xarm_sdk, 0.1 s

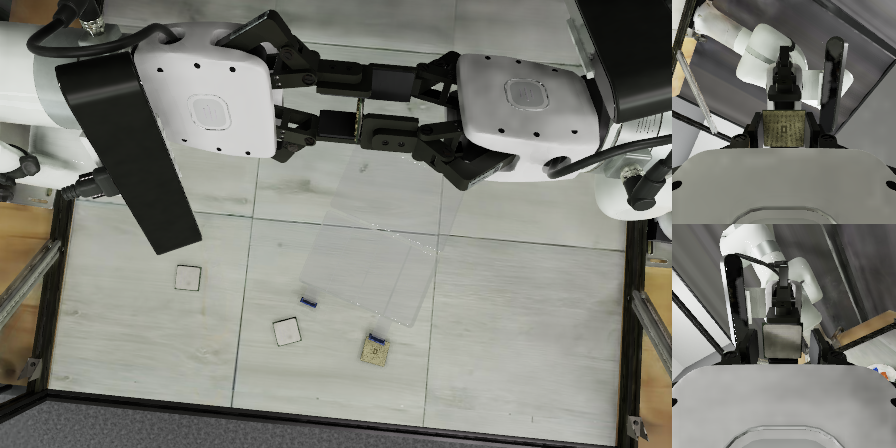R -3 -7 374, -1 100 0, 87 0 -50, 51. L -4 10 374, 0 -100 1, 50 1 87, 40. Camera -123 13 708, 7 1 -100, 10 -100 0
right.set_servo_cartesian([-3.3, -7.2, 374.0, -90.5, -60.0, 0.8])
right.set_gripper_position(488)
left.set_servo_cartesian([-4.3, 10.2, 373.9, 89.5, 30.0, -0.1])
left.set_gripper_position(379)

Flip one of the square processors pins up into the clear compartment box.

right.set_servo_cartesian([-2.7, -11.7, 374.1, -90.4, -60.1, 0.7])
right.set_gripper_position(502)
left.set_servo_cartesian([-3.8, 13.5, 373.4, 89.5, 30.0, -0.1])
left.set_gripper_position(284)
